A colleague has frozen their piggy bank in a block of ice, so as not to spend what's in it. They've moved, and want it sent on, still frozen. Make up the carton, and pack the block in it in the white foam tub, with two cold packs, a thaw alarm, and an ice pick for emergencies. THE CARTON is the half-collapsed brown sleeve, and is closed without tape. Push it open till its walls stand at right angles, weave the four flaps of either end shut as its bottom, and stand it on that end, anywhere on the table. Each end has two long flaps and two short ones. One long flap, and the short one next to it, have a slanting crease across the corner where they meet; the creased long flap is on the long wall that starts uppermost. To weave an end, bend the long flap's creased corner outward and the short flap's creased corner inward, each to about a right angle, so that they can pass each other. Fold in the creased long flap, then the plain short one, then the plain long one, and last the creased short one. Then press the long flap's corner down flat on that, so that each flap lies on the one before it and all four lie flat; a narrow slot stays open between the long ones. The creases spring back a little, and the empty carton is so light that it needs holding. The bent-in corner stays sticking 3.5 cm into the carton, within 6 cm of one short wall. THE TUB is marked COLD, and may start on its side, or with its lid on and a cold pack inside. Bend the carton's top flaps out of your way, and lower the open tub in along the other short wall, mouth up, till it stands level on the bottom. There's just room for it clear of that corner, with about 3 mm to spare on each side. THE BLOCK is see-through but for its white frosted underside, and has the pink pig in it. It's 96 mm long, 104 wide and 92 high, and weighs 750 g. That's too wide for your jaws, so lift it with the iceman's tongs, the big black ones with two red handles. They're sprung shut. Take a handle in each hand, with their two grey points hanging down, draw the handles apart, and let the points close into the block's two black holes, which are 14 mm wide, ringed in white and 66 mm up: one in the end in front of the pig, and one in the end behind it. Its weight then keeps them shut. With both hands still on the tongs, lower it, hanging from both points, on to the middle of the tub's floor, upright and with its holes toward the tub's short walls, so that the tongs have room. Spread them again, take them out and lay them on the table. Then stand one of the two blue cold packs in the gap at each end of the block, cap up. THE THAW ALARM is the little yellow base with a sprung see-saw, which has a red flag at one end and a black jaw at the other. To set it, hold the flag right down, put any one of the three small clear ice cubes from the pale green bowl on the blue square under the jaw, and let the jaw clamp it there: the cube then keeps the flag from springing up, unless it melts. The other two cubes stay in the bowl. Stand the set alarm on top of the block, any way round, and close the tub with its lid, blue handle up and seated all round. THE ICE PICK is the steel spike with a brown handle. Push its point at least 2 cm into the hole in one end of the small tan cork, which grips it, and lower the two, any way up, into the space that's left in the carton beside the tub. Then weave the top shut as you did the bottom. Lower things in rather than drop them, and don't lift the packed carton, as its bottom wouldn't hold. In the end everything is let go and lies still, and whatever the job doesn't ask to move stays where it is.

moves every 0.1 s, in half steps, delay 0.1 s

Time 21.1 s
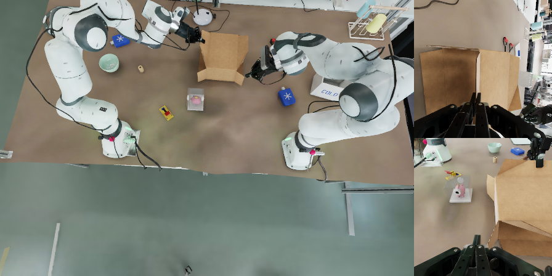C575 R561761406429571504505500600000e628635319 L502761462580560495559420497004e394654387

R483518515 L476506483
R484518513 L477506485
R488516506 L478506484
R495514503 L484506486
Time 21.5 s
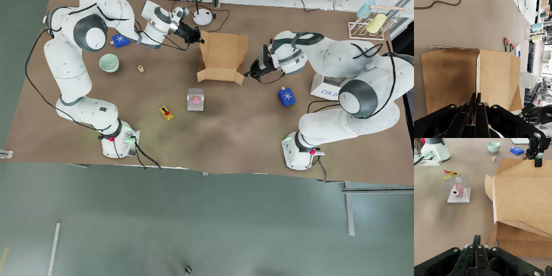C575 R559762408430571504505499600000e628635322 L501761462580560495560420497004e394653387

R498508501 L489506488
R502506499 L493506490
R501502497 L493506490
L495506491
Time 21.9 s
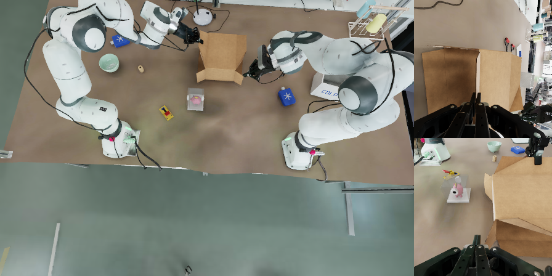C575 R559763409429571504505500600000e628635324 L500761461579561496561421497004e394653386

L495506491
R493484508 L496506493
R485464519 L496506493
R475442531 L496506493
R471426535 L496506493
R470418533 L496506493
R482434518494498496500 L496506493
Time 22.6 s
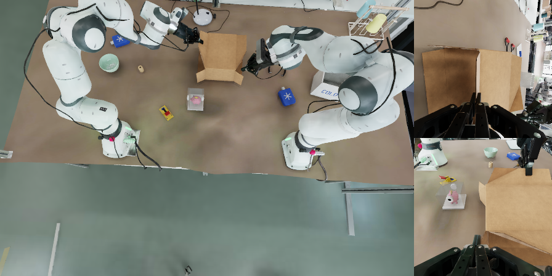C575 R554754416428569506505498600000e628635324 L500761461579561496561421497004e394653386

R476446523494498496500 L496506493
R473458532494498496500 L496506493
R469466536493498495500 L496506493
R460480549493498495500 L497506495
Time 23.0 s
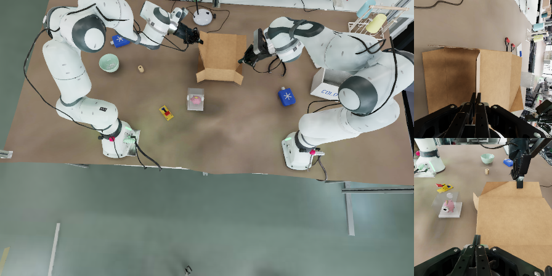C575 R549746422428569506506497600000e628635326 L500761461579561496561421497004e394652385

R452496560493498495500 L497506495
R447508572493498495500 L497506495
R458516562493500495500 L497506495
R457528565494500496500 L497506495
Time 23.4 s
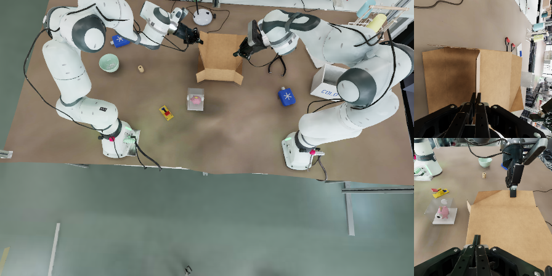C575 R541744430428569505505497600000e628636334 L500761461579561496561421497004e394652385

R455538566494500496500 L498506496
R450544570493500495500 L498506496
R461534556493500495500 L498506496
R462546553495500496500 L498506496
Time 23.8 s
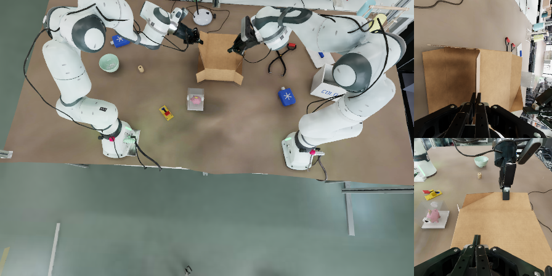C575 R534749439428569505505499600000e628640347 L500761461579561496561421497004e394652385

R465556551 L498506496
R472554546 L498506496
R479556533 L498506496
R489556523 L498506496
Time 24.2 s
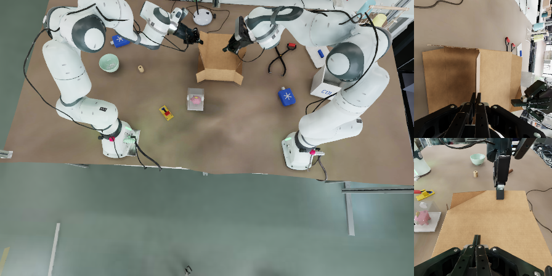C575 R529757444428569505506499600000e627645358 L500761461579561496561421497004e394652385

R499546516 L496506497
R505536511 L496506497
R506526508 L496506497
R506520508 L496506497
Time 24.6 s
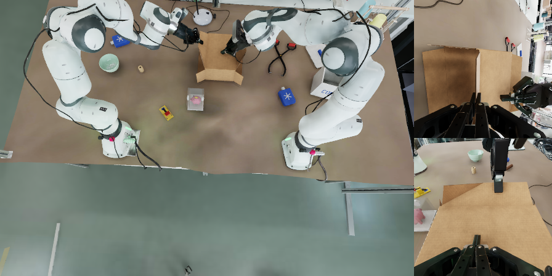C575 R528763446428569504506501600000e626649364 L500761461579561496561421497004e394652385

R507522505 L496506497
R506526504 L497506499
R506526504 L497506499
R508526503 L497506499
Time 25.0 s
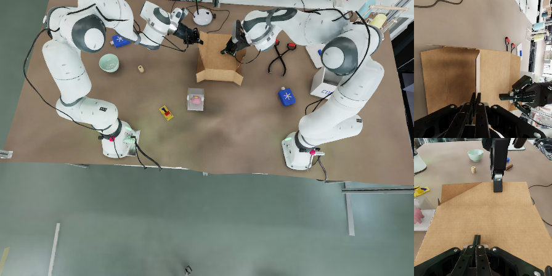C575 R528763446428569504506500600000e626649364 L500761460579561495561421497004e394652385

R509526509 L497504504
R509526513 L498504510
R508526521 L497504517
R510526524 L498504523
R500500500500500500500 L500500500
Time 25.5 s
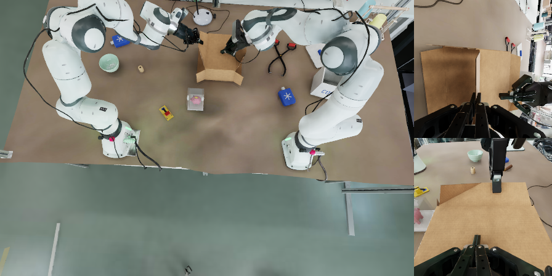C575 R528763447428569504506500600000e626649365 L500761460579561495561421497004e394652385

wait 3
R501506497
R503514496
R503518496
R503524496
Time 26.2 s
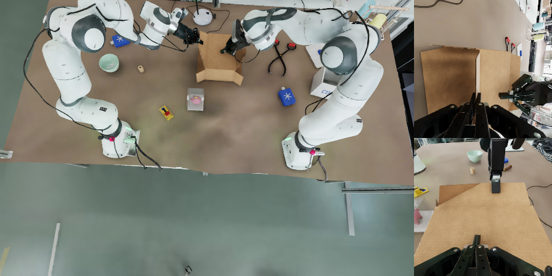C575 R528763447428569505506500600000e626650365 L500761461579561495561421497004e394652385

R503524496
R503524496
R504524503 L501500506
R505524509 L502500513
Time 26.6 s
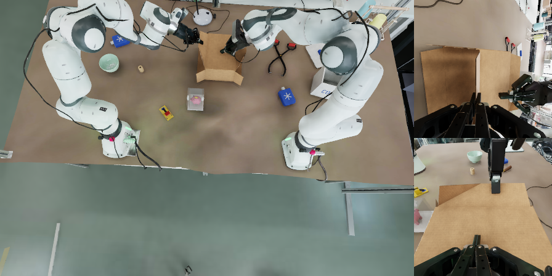C575 R527763448427568505506500600000e626650365 L500761461579561495561421497004e394652385

R505524515 L501500520
R506524521 L502500526
R506524524 L502500530
R509524527 L502500535
R509524522 L504500534
R511524517 L505500531
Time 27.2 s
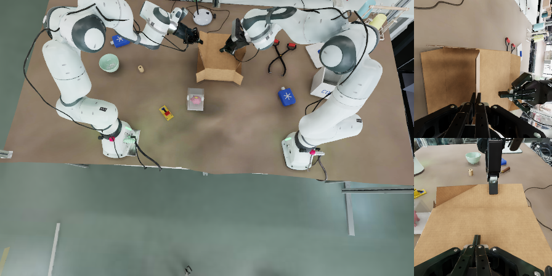C575 R527763450426568506507500600000e626651367 L499761461579561496561421497004e393652385

R513526512 L507500528
R515526508499498494500 L509500527
R517504507499496494500 L509500527
R521484505499496494500 L510502524
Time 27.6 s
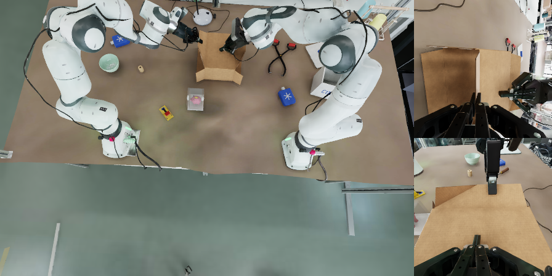C575 R526763451426567506508500600000e626651367 L499761462579562496561421496004e393652386

R522454504499496494500 L509502522
R525426501497498495500 L510502520
R523426497 L510502520
R533412481497498495500 L510502520
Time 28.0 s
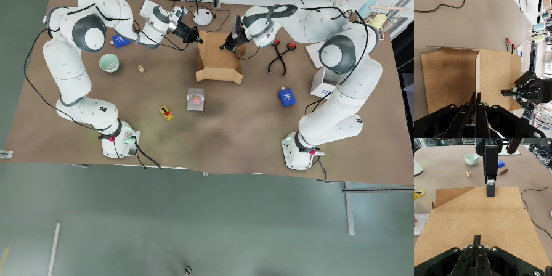C575 R527758453426567506507499600000e626650365 L499761463579562496561421496004e393653386

R542408467497498495500 L509502518
R543430465496498493500 L511502512
R560450442494498492500 L509502504
R573468423494498492500 L507502496
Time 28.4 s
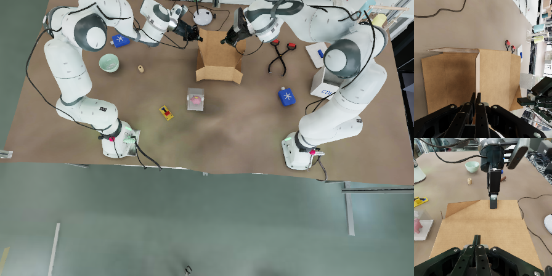C575 R528748451425566507507497600000e627645358 L499761466579561496561421496004e394654388

R575480417494498492500 L507502492
R579482408495500494500 L506502490
R578482402 L505502488
R581484394 L505502488
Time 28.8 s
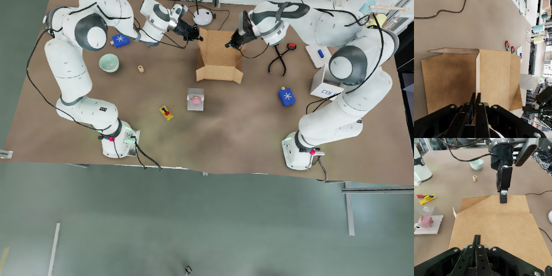C575 R535747442427568505506500600000e628641349 L499761466579561496561421497004e394655388

R567486416 L505502488
R569486415 L505502488
R570486413 L505502488
R574486404 L505502488
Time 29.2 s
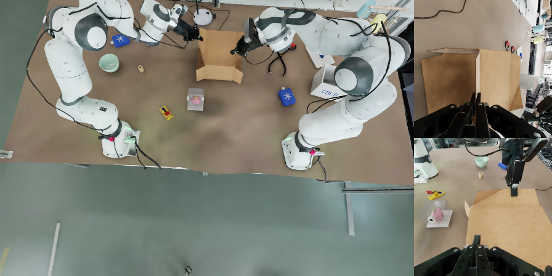C575 R541747431427569505506500600000e628637338 L499761466579561496561421497004e394655388

R564486423 L505502488
R567494423 L505502488
R566504422 L505502488
R569516415499502498500 L505502488
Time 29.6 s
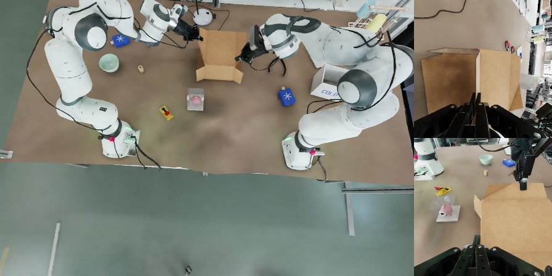C575 R547748422428569504506500600000e628635328 L499761466579561496561421497004e394655388

R567530421 L505502488
R559534432500502496500 L505502488
R548532444 L505502488
R538528456 L505500488
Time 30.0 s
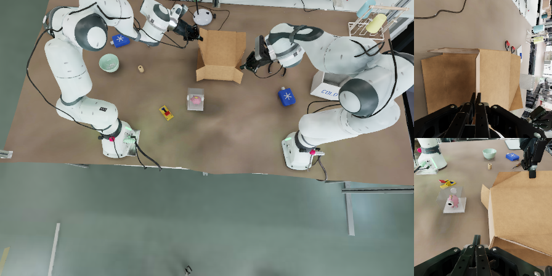C575 R555755413429570504507501600000e628635322 L499761466579561496561421497004e394655388

R531522464 L505502488
R525512474 L505502488
R522510477501502497500 L505500488
R520508481 L505500488
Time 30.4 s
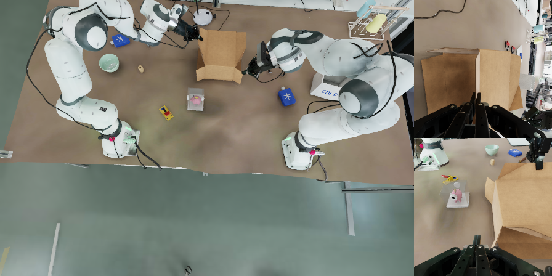C575 R557759409429570504507501600000e628635322 L500761466579561496561421497004e394655388

R518508482 L505502488
R518508482 L505502488
R518510482 L505502488
R519510484 L505502488
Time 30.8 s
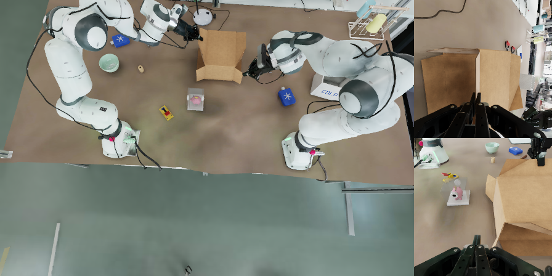C575 R558761408430571504507501600000e628635322 L500761466579561496561421497004e394655388

R515508486 L505502488
R512504489 L505502488
R512500492 L504502491
R510498493 L503502492
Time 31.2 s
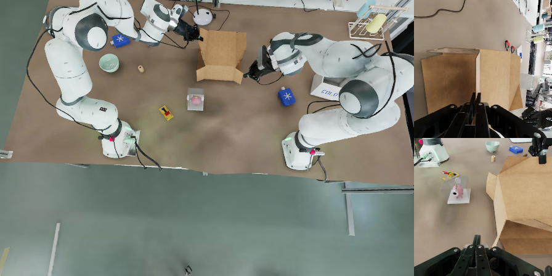C575 R559762407430571505507501600000e628635322 L500761466579561495561421497004e394655388

R510498493 L501502493
R510498493 L499502494
R510498493 L499502494
R510498493 L499502494
R506496495 L499502494
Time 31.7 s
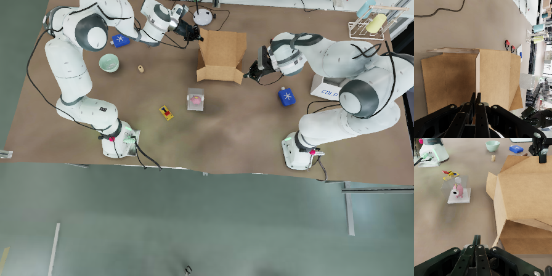C575 R559763407430571504507501600000e628635322 L500761466579561495561421497004e394655388

R504494495 L499502494
R503492496 L499502494
R504492498 L499502494
R504492498 L499502494
R493502508 L499502494
R480514517 L499502494
R474522529502500499500 L499502494
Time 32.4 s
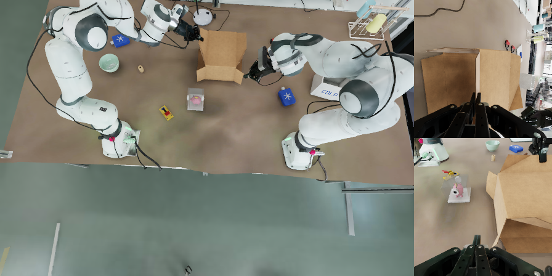C575 R560763407430571505508500600000e628635323 L500761466579561495561421497004e394655388

R469532540 L499502494
R480534553 L499502494
R490532564 L499502494
R501530569 L499502494
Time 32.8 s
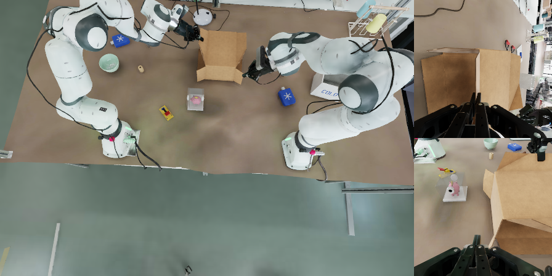C575 R558766411431572506508499600000e628635328 L500761466579561495561421497004e394655388

R513528574 L499502494
R521524572 L499502494
R523524567 L497502495
R516518548 L497502495
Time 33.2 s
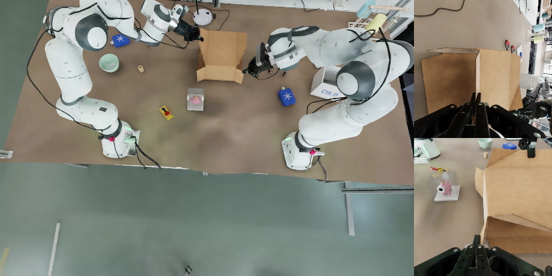C575 R560769419430571507510499600000e629637337 L500761466579561495561421497004e394655388

R507514532 L497502495
R509502513500494500500 L497502495
R515492503499494498500 L497502495
R522480500499494498500 L497502495
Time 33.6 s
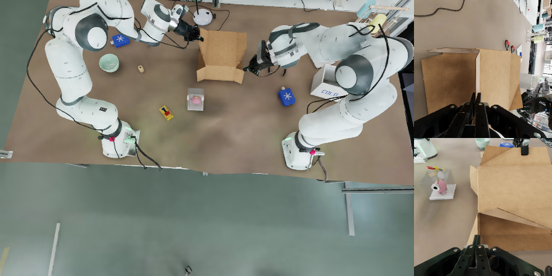C575 R561770422430571508510499600000e630637340 L500761466579561495561421497004e394655388

R529468499499494498500 L497502495
R527468504 L497502495
R522472507 L497502495
R516478505 L497502495
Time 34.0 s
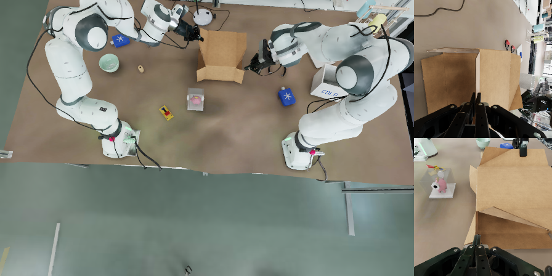C575 R563768424430571508508497600000e630637340 L500761466579561495561421497004e394655388

R512484501494496501500 L497502495
R508486498494498501500 L497502495
R508486498494498501500 L497502495
R506486499494498501500 L497500495
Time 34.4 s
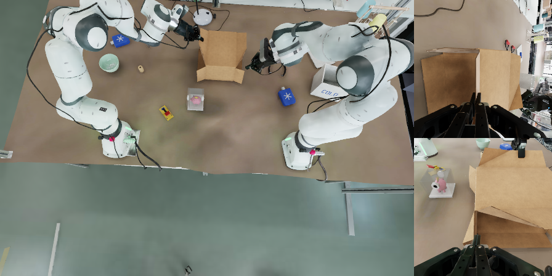C575 R564768424430571508508497600000e631637339 L500761466579561495561421497004e394655388

R506486499494498501500 L497502495
R506486499494498501500 L497502495
R506486499494498501500 L497502495
R506486499494498501500 L497502495
R506486499 L498502496
R504490500 L498502496
R502494499 L498502496
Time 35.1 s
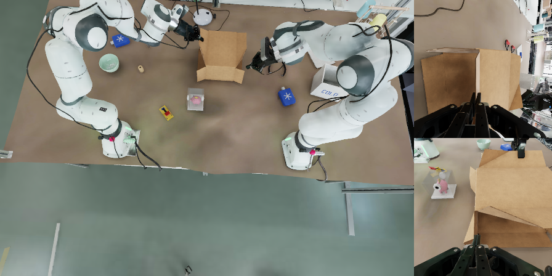C575 R565766424430571506508499600000e631637339 L500761466579561495561421497004e394655388

R498498496 L498502496
R498498496 L498502496
R498498496 L498502496
R495502489 L498502496
R491506482 L498502496
R485512474 L498502496
R481516467 L498502496
R477520467 L498502496
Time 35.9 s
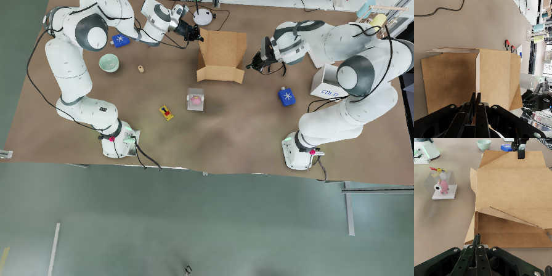C575 R564767423430571505507500600000e631637338 L501761465579561495561421497004e394655388

R475524472 L498500496
R473526487 L498502496
R474532498 L498500496
R475538508 L498502496
